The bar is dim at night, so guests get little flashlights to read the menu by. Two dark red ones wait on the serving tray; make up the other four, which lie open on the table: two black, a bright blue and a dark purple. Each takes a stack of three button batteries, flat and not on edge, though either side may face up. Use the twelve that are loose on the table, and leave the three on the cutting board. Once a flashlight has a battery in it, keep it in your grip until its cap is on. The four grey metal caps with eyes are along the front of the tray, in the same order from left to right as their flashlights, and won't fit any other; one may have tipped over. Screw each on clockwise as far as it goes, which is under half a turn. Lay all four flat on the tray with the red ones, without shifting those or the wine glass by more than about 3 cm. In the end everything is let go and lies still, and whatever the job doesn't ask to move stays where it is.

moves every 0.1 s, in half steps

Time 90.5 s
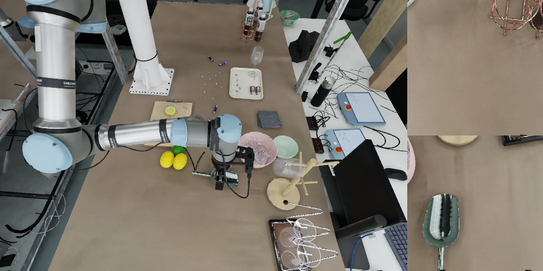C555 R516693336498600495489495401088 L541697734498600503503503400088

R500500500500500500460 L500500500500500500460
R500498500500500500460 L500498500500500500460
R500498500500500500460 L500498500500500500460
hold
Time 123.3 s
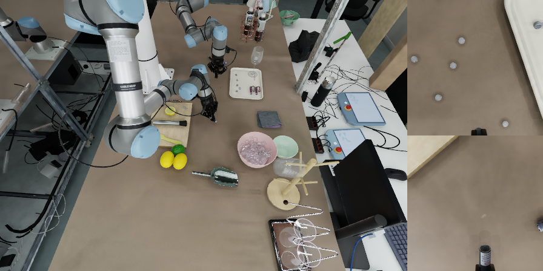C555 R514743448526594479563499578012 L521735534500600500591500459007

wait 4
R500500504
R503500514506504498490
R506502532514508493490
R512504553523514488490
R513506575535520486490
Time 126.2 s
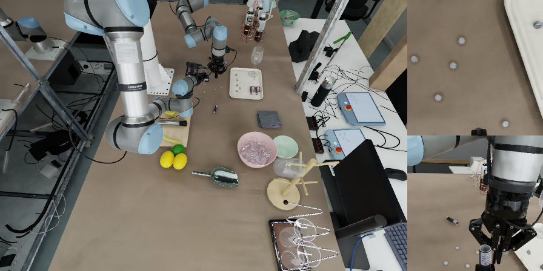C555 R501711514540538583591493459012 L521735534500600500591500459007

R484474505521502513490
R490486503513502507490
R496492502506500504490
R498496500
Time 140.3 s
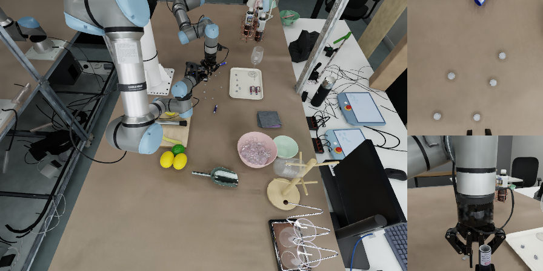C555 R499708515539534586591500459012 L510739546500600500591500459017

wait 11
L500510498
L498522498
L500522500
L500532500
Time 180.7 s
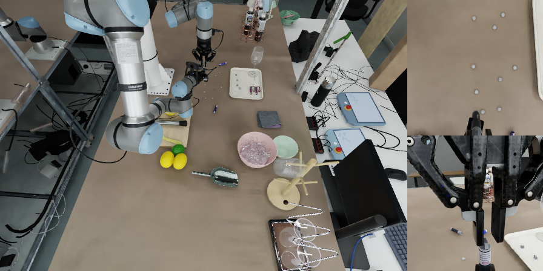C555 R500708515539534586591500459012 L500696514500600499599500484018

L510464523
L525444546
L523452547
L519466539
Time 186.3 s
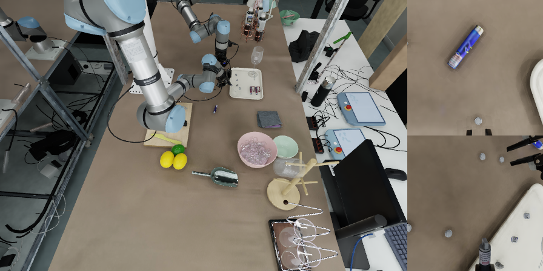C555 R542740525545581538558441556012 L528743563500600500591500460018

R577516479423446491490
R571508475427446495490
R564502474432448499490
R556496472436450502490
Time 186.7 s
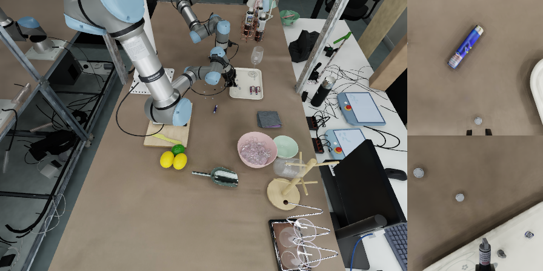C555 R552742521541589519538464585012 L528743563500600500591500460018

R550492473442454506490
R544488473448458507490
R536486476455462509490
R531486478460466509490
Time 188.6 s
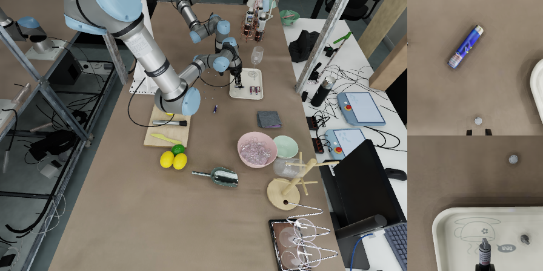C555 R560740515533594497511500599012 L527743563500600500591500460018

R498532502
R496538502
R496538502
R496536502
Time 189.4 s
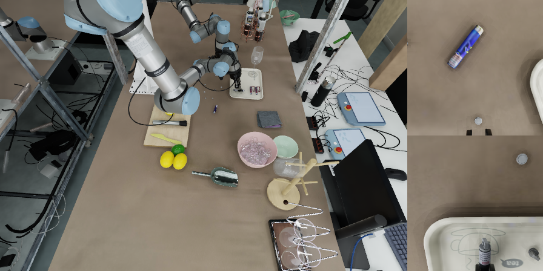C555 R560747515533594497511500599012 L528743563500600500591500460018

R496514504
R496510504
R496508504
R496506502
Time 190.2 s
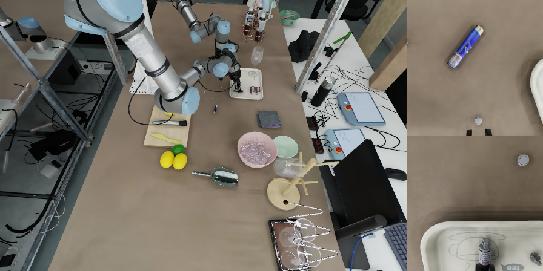C555 R560749515533594497511500599015 L528743563500600500591500460018

R498502502500500500513
R500502500500500500506
R500500500
R500484500
R500468500
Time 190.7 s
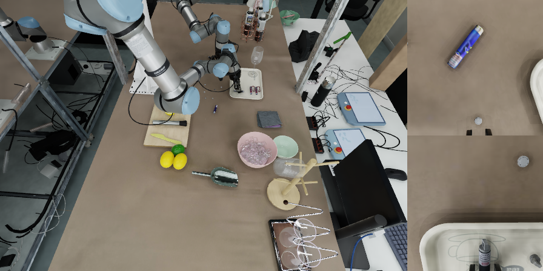C555 R560749515533594497511500599025 L528743563500600500591500460018

R500438500
R502414498
R504426494
R504444494
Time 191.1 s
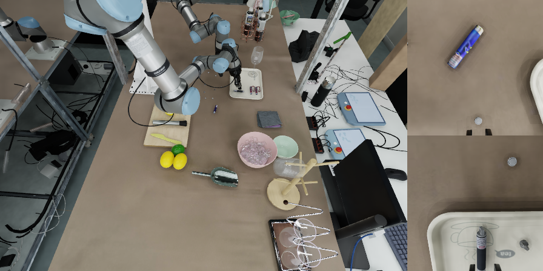C555 R560741516533594497511499599025 L528743563500600500591500460018

R502466494
R502482494
R502492496
hold
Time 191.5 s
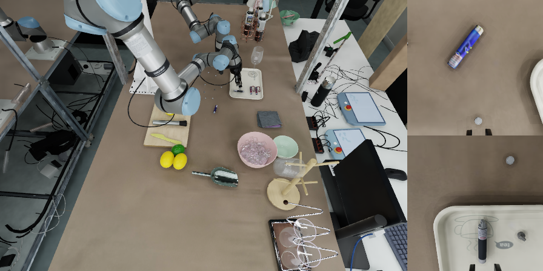C555 R560737516533594497511499599025 L527743563500600500591500460018

R502504498
R500508500
R500508500
R500508500
R500506500
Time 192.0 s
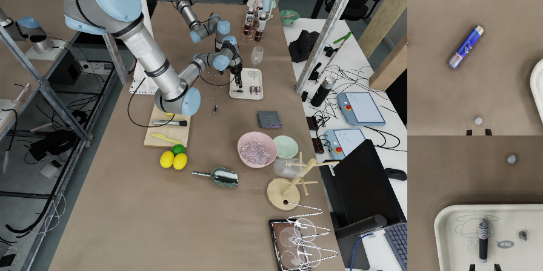C555 R560737515533594497511500599025 L527743563500600500591500460018

R498504502
hold
hold
hold
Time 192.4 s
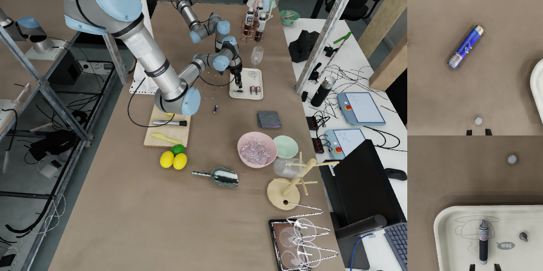C555 R560738515533594497511500599025 L527743563500600500591500460018

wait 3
R500498498500502500500
R496498494502508500500
R489502487502516502500
R480506477504528504500
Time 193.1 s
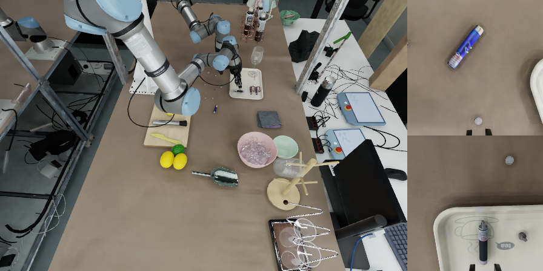C555 R560738515533594497513499599025 L527743563500600500591500460018

R470514464505538508500
R459516455507550510500
R450518447507560512500
R442520438507570512500
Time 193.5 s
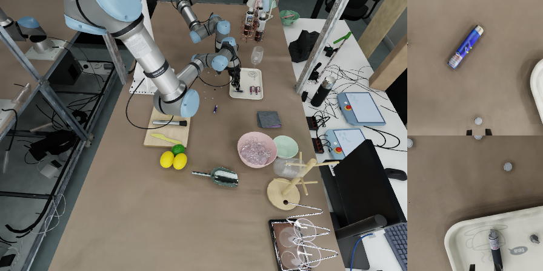C555 R555739510529596493533497595025 L527743563500600500591500460018

R435520432505580512500
R429520425505586510500
R423518421503592510500
R418516417501596508500
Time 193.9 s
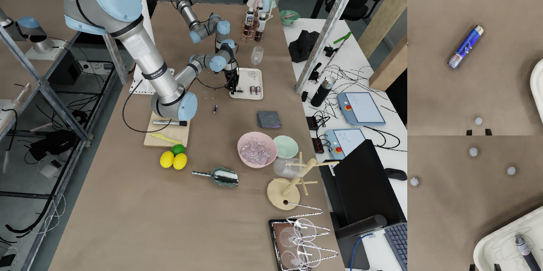C555 R548741503522597487559497581025 L527743563500600500591500460018

R414514416498600506500
R412512414496602506500
R412508416494602504500
R412506416492600503500
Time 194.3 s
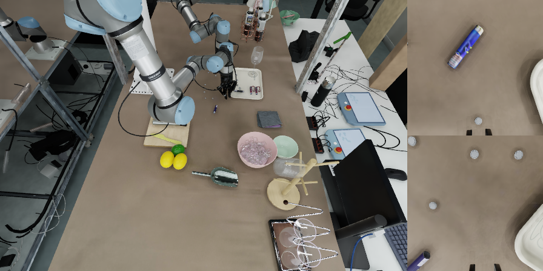C555 R536742492511597479589500545025 L527743563500600500591500460018

R414502420490596501500
R417500423488592501500
R421498429488586499500
R428496437488578499500
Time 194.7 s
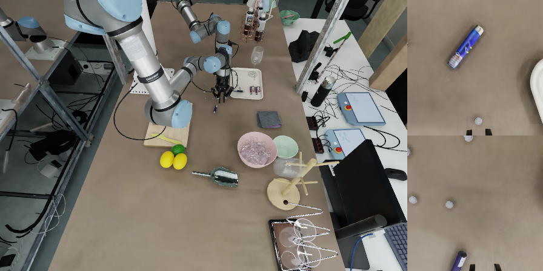C555 R528742484502596473599501512025 L527743563500600500591500460018

R436496444488570499500
R445496452488560499500
R455496461490548499500
R468498472492534499500
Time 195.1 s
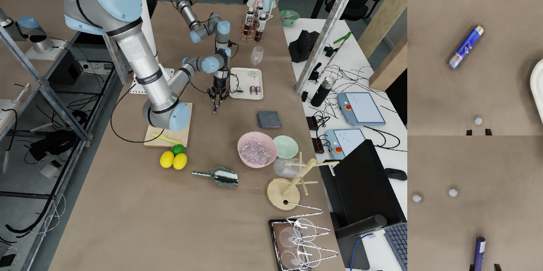C555 R520742477494595468598500481025 L527743563500600500591500460018

R479498481496522498500
R487500489498512498500
R493500492498506500500
R496502496
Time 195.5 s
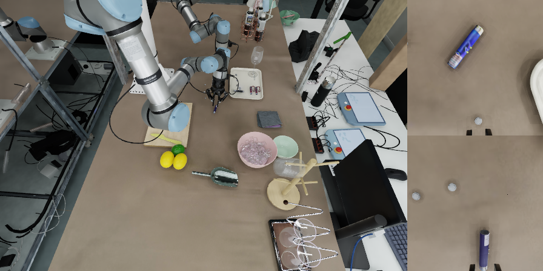C555 R518741476492594467597499475025 L527743563500600500591500460018

R498502496
hold
hold
hold
R502514500
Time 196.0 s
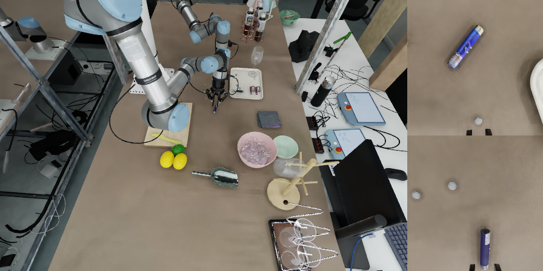C555 R518742475492594467597500474025 L527743563500600500591500460018

R502524502500502500500
R502524502
R502530504
R502534504
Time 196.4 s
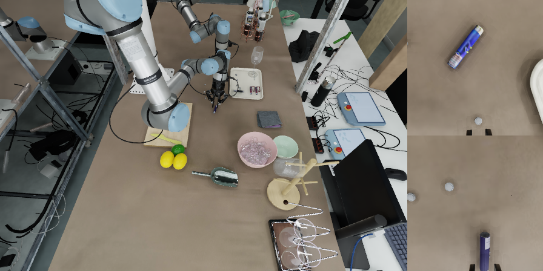C555 R518744475491594467596500473025 L527743563500600500591500460018

R502530504
R502528504
R502524504
R502520504
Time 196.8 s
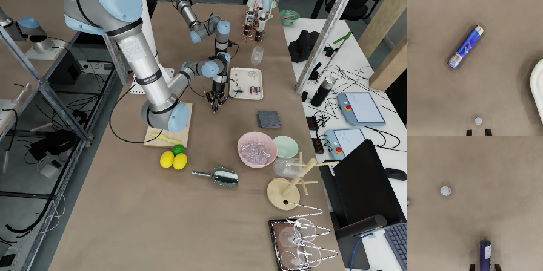C555 R518748475491594467596500473025 L527743563500600500591500460018

R502516504
R502512504
R502510504
R502506502
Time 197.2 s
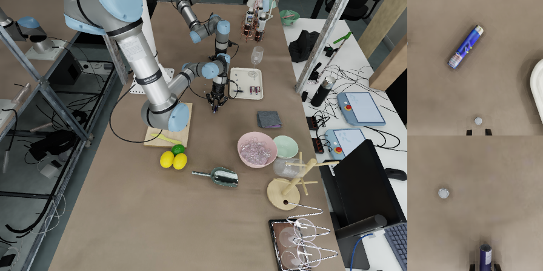C555 R518750475491594467596500473025 L527743563500600500591500460018

R502502502
R502500504502500498475
R502500504502500498475
R500500502502500498475
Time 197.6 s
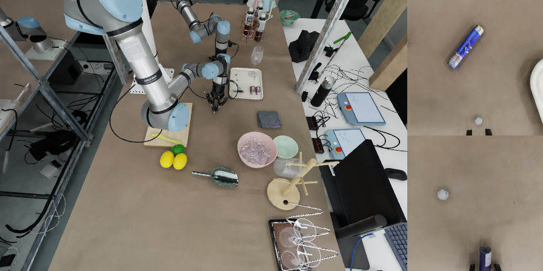C555 R518750475491594467596500473019 L527743563500600500591500460018

hold
R500498502500500500488
R500498502500500500488
R500478500500500500488
R500456500
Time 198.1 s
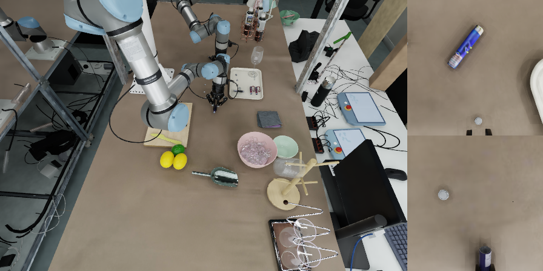C555 R518750476492594467596499473012 L527743563500600500591500460018

R500418500
R502388498
R502404498
R502428498
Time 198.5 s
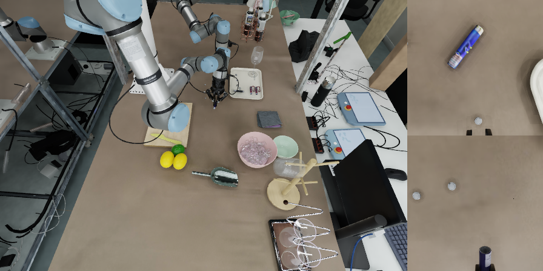C555 R518740476492594467596499473012 L527743563500600500591500460018

R502456500
R502476500
R502490500
hold
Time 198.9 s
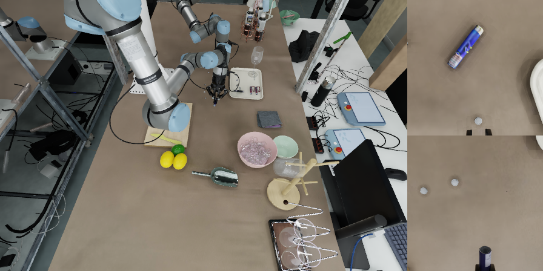C555 R518735476492594467596499473012 L527743563500600500591500460018

R502506500
R502508500
R500508500
R500508500
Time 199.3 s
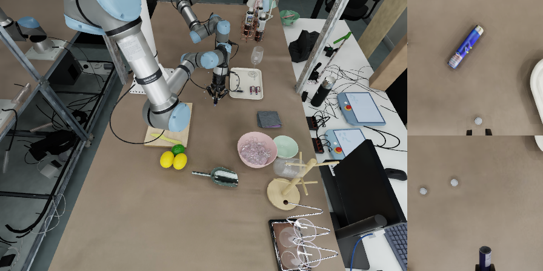C555 R518735476492594468596499473012 L527743563500600500591500460018

R500506500
R498504500
hold
hold
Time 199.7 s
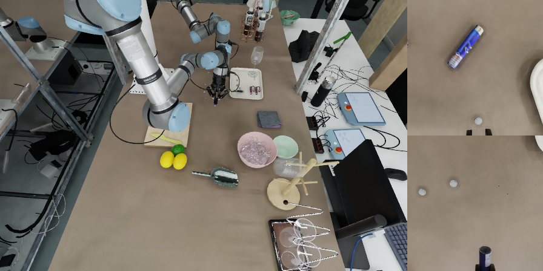C555 R518735476492594468596499473012 L527743563500600500591500460018

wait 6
R502500502
R505504508502498498490
R509510517506498496490
R514518531511496491490
R517526545517494487490
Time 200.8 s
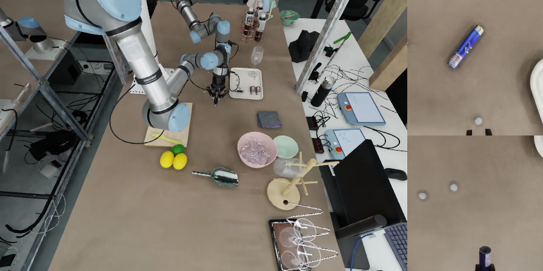C555 R518736477493595469596498474012 L527743563500600500591500460018

R520532559521494483490
R521534573527492478490
R522536585532492476490
R520534597536492472490
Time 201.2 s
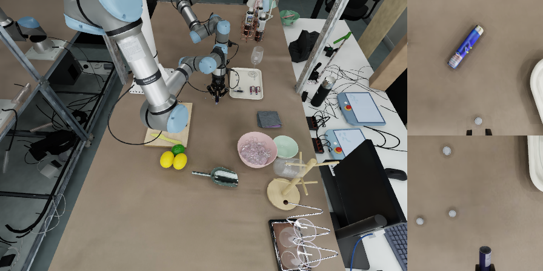C555 R521739484501597478597493476012 L527743563500600500591500460018

R517530607542492471490
R514524615546492469490
R508516622552494468490
R502506626556494468490
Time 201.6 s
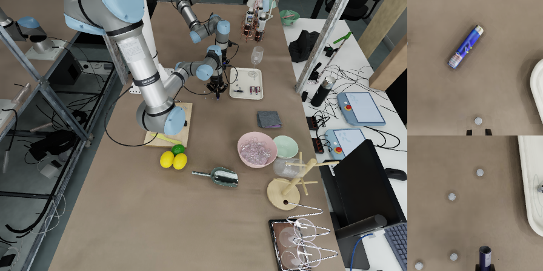C555 R523743499516599498596484478012 L527743563500600500591500460018

R495496629560496470490
R487484629564496472490
R478470626566498474490
R470458620569498475490
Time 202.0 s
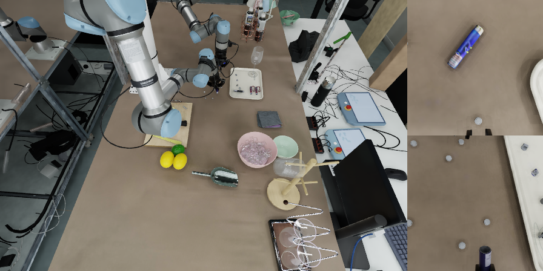C555 R522741515528593524594479474012 L527743563500600500591500460018

R461446611571500477490
R455436601571502481490
R450426590573502483490
R445420576571502487490
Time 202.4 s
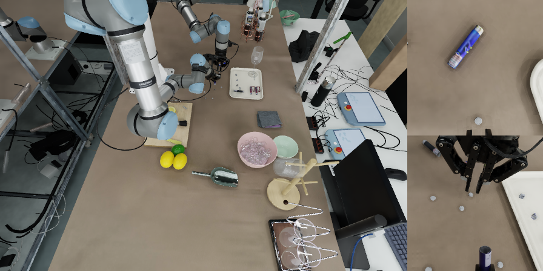C555 R518734528536579550592479468012 L527743563500600500591500460018

R442414562571502489490
R439412548570502493490
R440410536566502496490
R441412524562502498490
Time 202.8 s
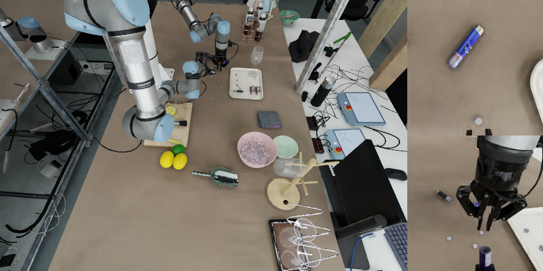C555 R511723535539560570591486462012 L527743563500600500591500460018

R445416514558502500490
R448424505552502501490
R454432499546502501490
R462444497538500501490
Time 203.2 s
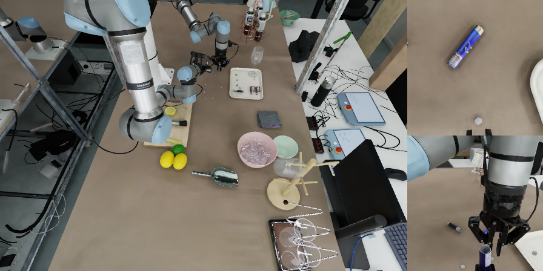C555 R504713536539543581591495459012 L527743563500600500591500460018

R470454494530500502490
R478468495522500501490
R486480495514500501490
R492490497508500501490
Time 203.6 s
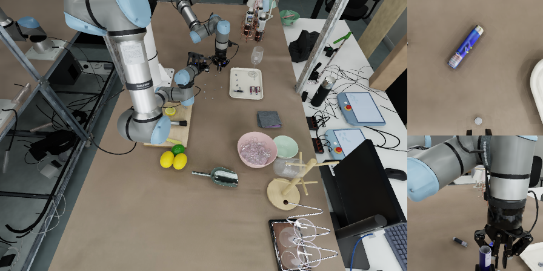C555 R502709536539535585591499459012 L527743563500600500591500460018

R496496498
hold
hold
hold
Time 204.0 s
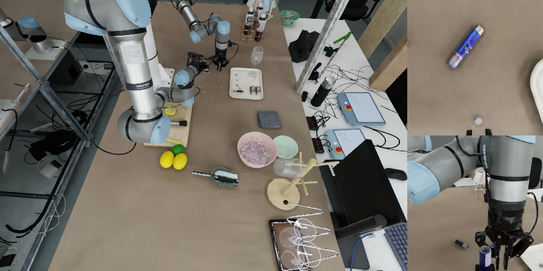C555 R501708536539534586591500458012 L527743563500600500591500460018

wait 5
L502512500
L502524500
L502524500
L500530500
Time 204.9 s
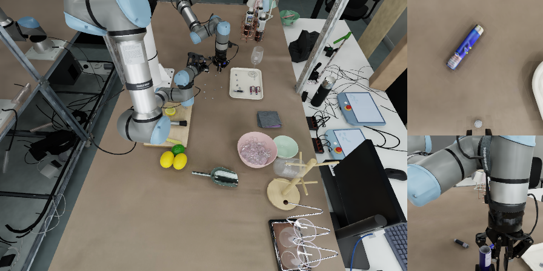C555 R501708536539534586591500459012 L528744563500600500591500460018

L500530498
L500528498
L500524498
L500520498
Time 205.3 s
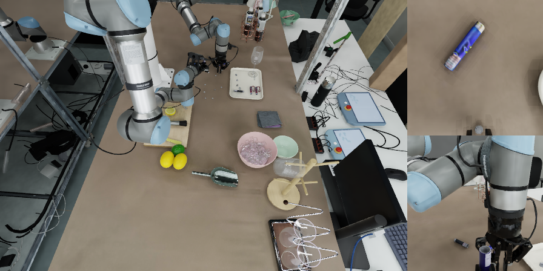C555 R501708536539534586591500459012 L528748563500600500591500460018

L500514496
L500510496
L500508496
L500504496
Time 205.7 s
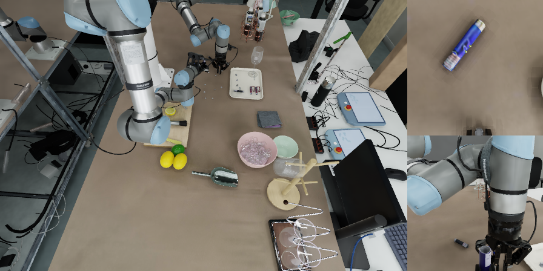C555 R501708536539534586591500459012 L528749563500600500591500460018

L500502496
hold
L500500498
L500500498500502500482
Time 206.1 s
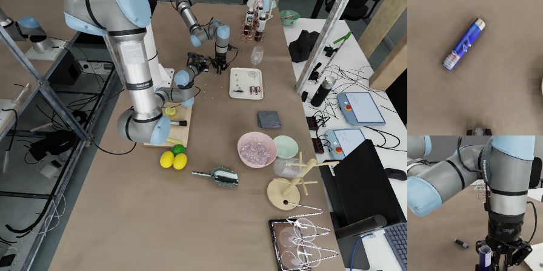C555 R501708536539534586591500459012 L528750563500600500591500460018

L500500500500502500482
L500500500500500500482
hold
L500500500500500500490
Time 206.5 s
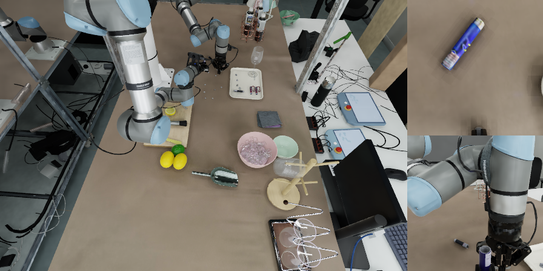C555 R501708536539534586591500459012 L528750563500600500591500459007

L500500500500500500493
L500488500500500500493
L500476500500500500493
L498444496
L495414492
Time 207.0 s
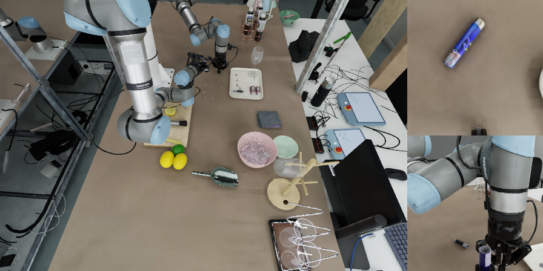C555 R501708536539534586591500459012 L527747562500600500591500459007

L487378485
L478352475
L465336460
L455328449
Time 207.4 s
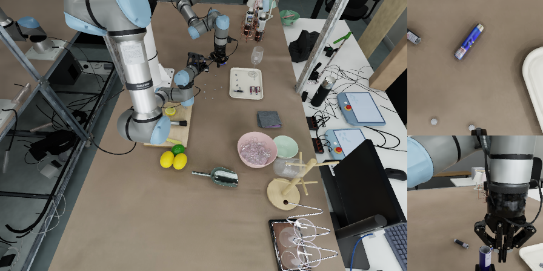C555 R501708536539534586591500459012 L525731559500600500591500459007

L461366458
L453372449
L446374441
L433370428
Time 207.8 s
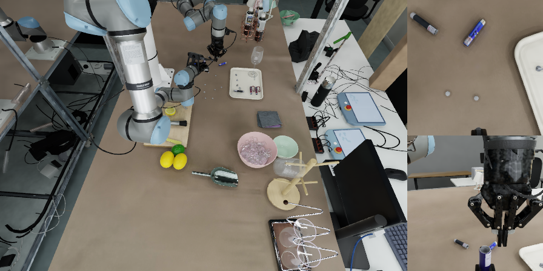C555 R501708536539534586591500459012 L519715553500600500591500459007

L420366415
L412368406
L429400425
L425402421
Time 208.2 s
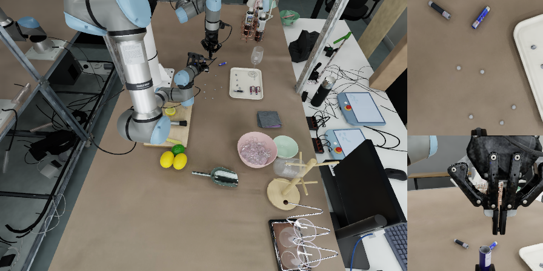C555 R501708536539534586591500459012 L511701544500600500591500459007

L433416428
L435424430
L451444449
L468462466
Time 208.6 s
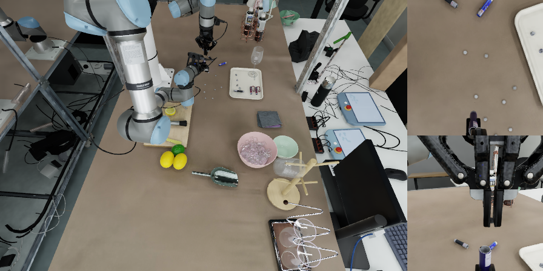C555 R501708536539534586591500459012 L503692535500600500591500459007

L481478481
L489488491
L496494496
L498496498
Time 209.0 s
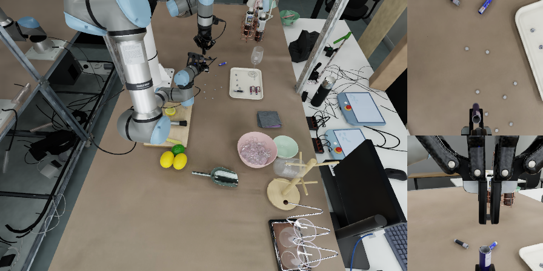C555 R501708536539534586591500459012 L501690533500600500591500459007

hold
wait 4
L500518500
L498550498
L496568498
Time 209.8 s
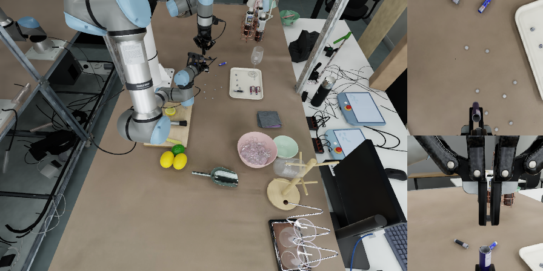C555 R501708536539534586591500459012 L500690533500600499591500459007

L496564500
L498548502
L498530502
L500518502
